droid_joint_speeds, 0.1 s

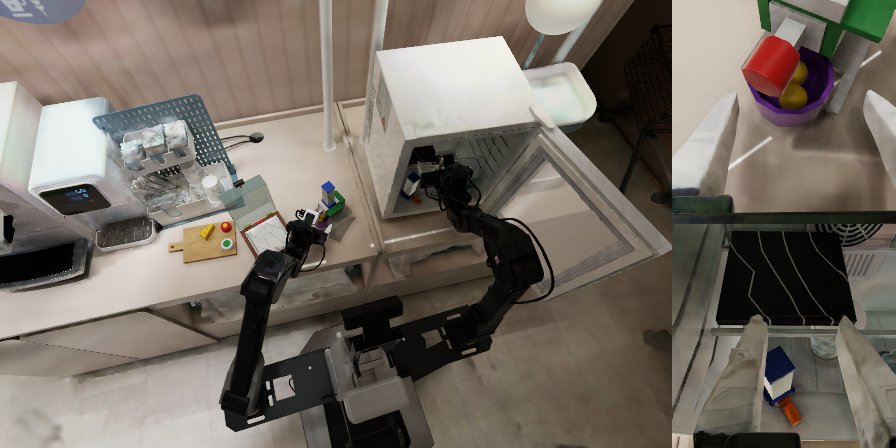R joints 0 99 -53 -28 -6 -1, 472 -351 256, 92 -9 -38, -10 -100 1, 41. L joints -33 140 -68 -45 -5 4, 471 7 47, 66 -53 -53, -63 -78 0, 81. Camera -51 93 1136, 41 -12 -90, -28 -96 0

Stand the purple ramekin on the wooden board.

[0.00, -0.04, 0.08, -0.03, 0.01, 0.00, 0.59, 0.00, 0.00, 0.00, 0.00, 0.00, 0.00, 0.17]
